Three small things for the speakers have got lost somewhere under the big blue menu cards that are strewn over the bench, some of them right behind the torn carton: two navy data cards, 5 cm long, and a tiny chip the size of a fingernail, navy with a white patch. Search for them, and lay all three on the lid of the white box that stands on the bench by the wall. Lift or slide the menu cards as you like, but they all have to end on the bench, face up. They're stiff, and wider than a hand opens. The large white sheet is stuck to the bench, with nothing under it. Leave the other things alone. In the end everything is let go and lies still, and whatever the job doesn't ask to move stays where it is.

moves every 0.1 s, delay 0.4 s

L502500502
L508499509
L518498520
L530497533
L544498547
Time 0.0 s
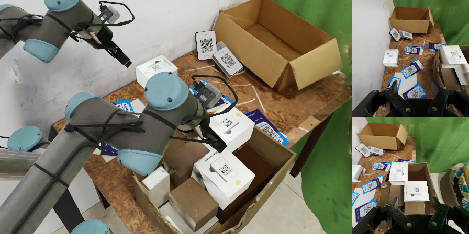C550 R522678382535588531565501424088 L457678463536588531563501422088

L557501560501500499500
L571507572
L584516582
L596527590501500498500
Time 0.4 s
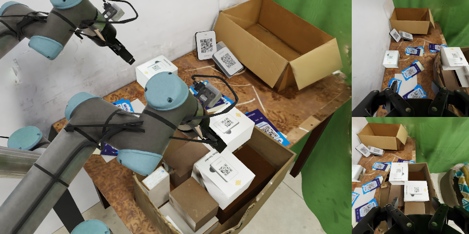C550 R522678382535588531565501424088 L462677469536588531563501422088

L577525571
L584536574
L591549576501500498500
L573542560
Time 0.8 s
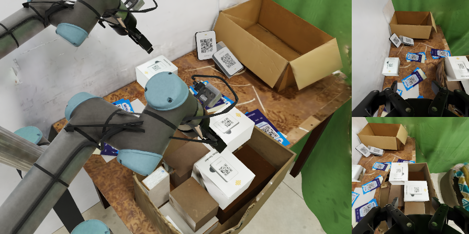C550 R522678382535588531565501424088 L479679486537587531563501422088

L584558565
L591574567501500498500
L574562553
L583579556
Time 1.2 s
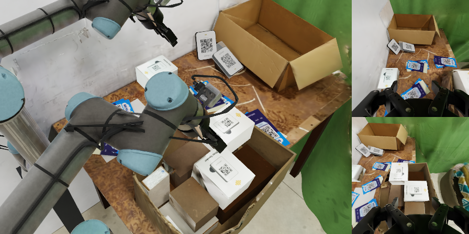C550 R522678382535588531565501424088 L499688505538587532563501422088

L587594554
L569578542
L574594541501500499500
L574606537
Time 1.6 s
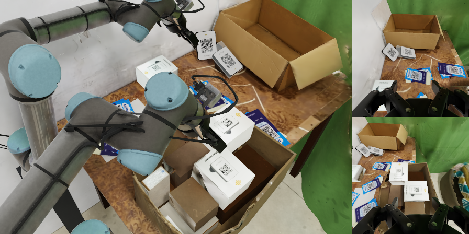C550 R522678382535588531565501424088 L519703519539586533563501422088

L559587527
L560598525501500498500
L557604520
L556612517
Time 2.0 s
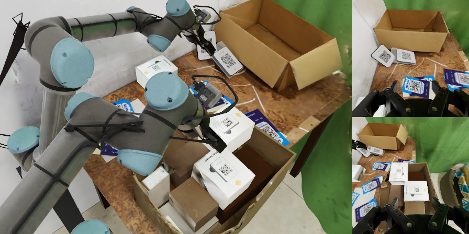C550 R522678382535588531565501424088 L537724530540586533563501422088

L552613513501500498500
L544604508
L534588504
L524566501
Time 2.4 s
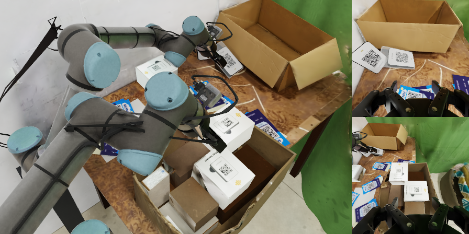C550 R522678382535588531565501424088 L551748536541585534563500422088

L515543500
L509525500
L505513500
L503506500
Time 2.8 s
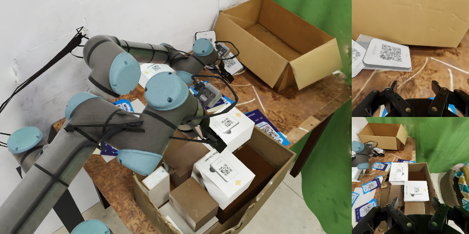C550 R522678382535588531565501424088 L562774538542584534563500422088

L502503499
L501502499
hold
hold
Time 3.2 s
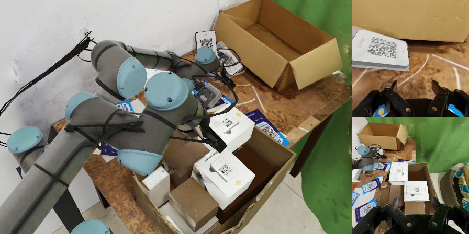C550 R522678382535588531565501424088 L563778538542584534563500422088

hold
hold
hold
L500501500
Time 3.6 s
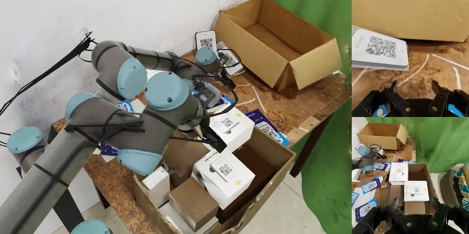C550 R522678382535588531565501424088 L564779538542584534563500422088

L500502500
L500503500
L500503500
L500503500
L500503500
L500504500
L500504500
L500504500
L500504500
L499504500
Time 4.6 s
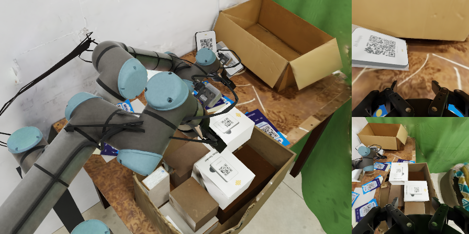C550 R522678382535588531565501424088 L564779538542584534563500422088

L499503500
L499503500
L500503500
L500504500
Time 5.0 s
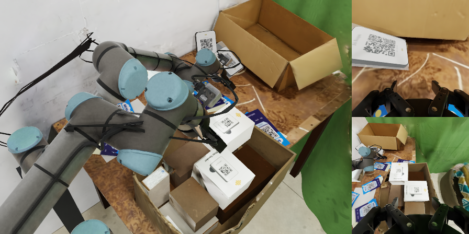C550 R522678382535588531565501424088 L564780538542584534563500422088

L500503500
L500503500
L500503500
L500503500
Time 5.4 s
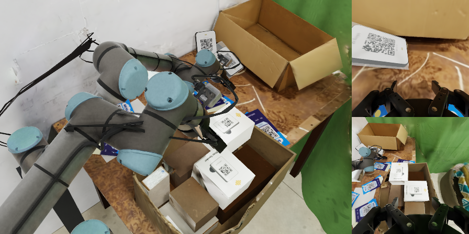C550 R522678382535588531565501424088 L564781538542584534563500422088

L500503500
L500503500
L500503500
L500503500
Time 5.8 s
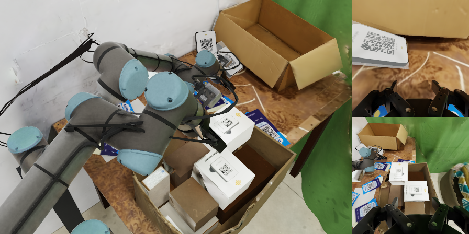C550 R522678382535588531565501424088 L564782538542584534563500422088

L500503500
L500503500
L500503500
L500503500
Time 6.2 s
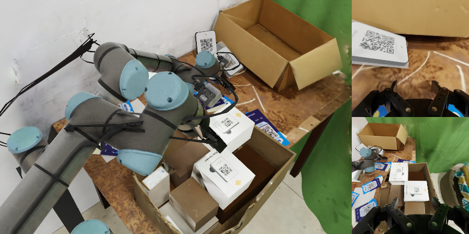C550 R522678382535588531565501424088 L564783538542584534563500422088

L500502500
L500502500
L500502500
L500503500
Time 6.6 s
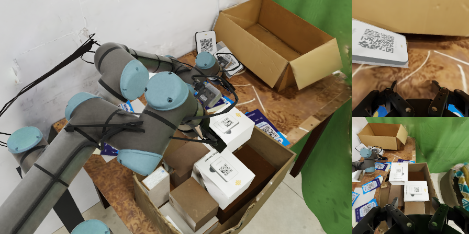C550 R522678382535588531565501424088 L564784538542584534563500422088

L500503500
L500504500
L499504500
L499505500
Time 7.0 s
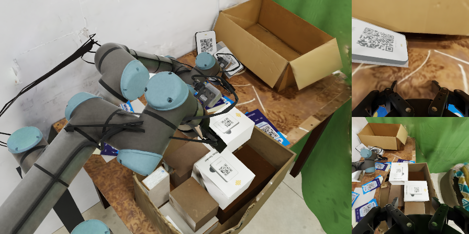C550 R522678382535588531565501424088 L564785538542584534563500422088

L500500500
hold
L500499500
hold
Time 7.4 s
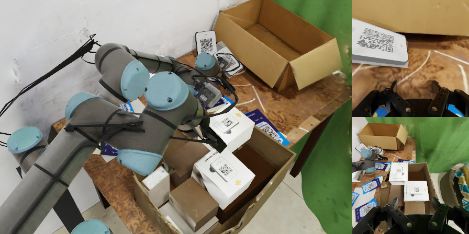C550 R522678382535588531565501424088 L564785538543584535563500422088

hold
L495500496
L490500492
L489500492
L487500490
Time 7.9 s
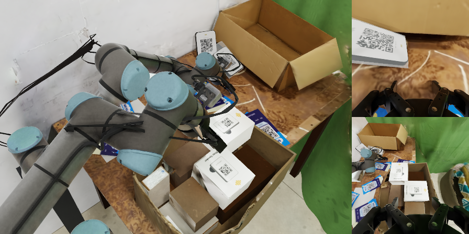C550 R522678382535588531565501424088 L564785538542584534563500422088

L486500489
L484500488
L483500487
L482500487
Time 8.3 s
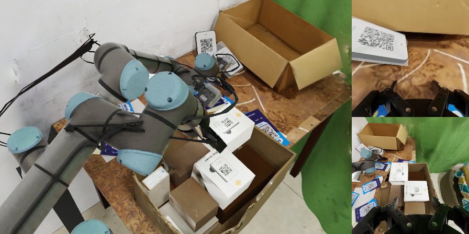C550 R522678382535588531565501424088 L562785537542584534563500422088

L482500487
L481500486
L481500486
L481500486
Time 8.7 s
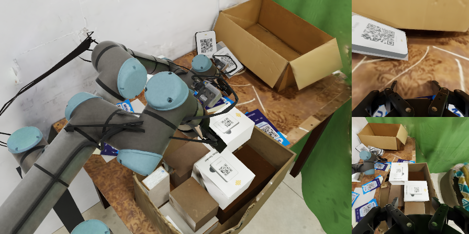C550 R522678382535588531565501424088 L559785534542584534563500422088

L481500486
L482500486
L482500486
L482500486
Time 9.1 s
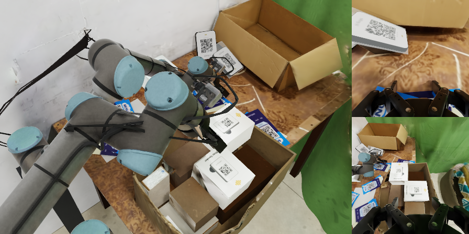C550 R522678382535588531565501424088 L554785530542584534563500422088

L481500486
L481500486
L481500486
L481500486
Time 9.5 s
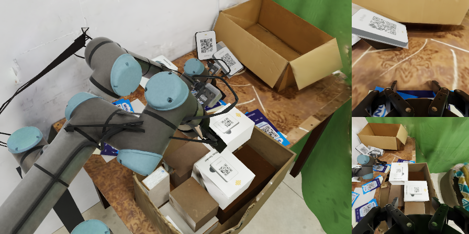C550 R522678382535588531565501424088 L551785527542584534563500422088

L482500486
L482500487
L482500487
L481500487
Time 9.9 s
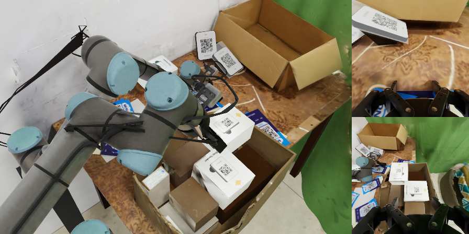C550 R522678382535588531565501424088 L547785524542584534563500422088

L481500486
L481500486
L481500486
L482500486
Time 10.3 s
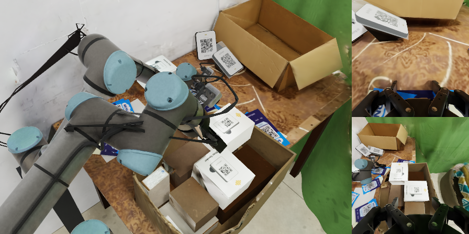C550 R522678382535588531565501424088 L543785521542584534563500422088

L482500486
L482500486
L482500487
L485500489
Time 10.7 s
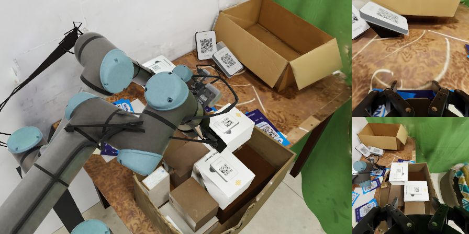C550 R522678382535588531565501424088 L538785517542584534563500422088

L486500490
L500500500
L500500500
L502499502
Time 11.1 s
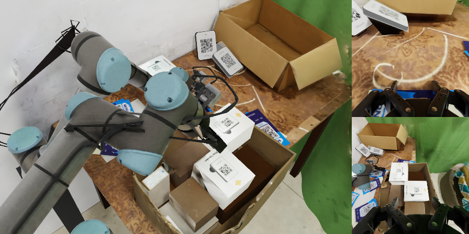C550 R522678382535588531565501424088 L535785514542584534563500422088

L502499502
hold
hold
hold
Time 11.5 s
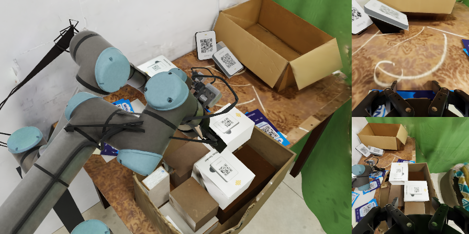C550 R522678382535588531565501424088 L534785514542584534563500422088

hold
hold
hold
L501493501
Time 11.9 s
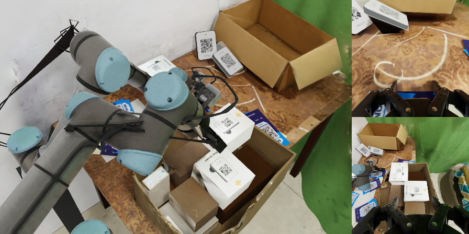C550 R522678382535588531565501424088 L534785514542584534563500422088

L502487502
L508482499500508497460
L514478497499515495460
L519476494499523493460
L521476492498527492490
L523475491498530492460
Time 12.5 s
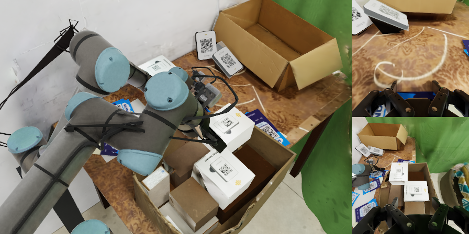C550 R522678382535588531565501424088 L535783514542584534563500422088

L523475491498531491460
L524474490498532491460
L524474490498532491460
L524474490498532491469
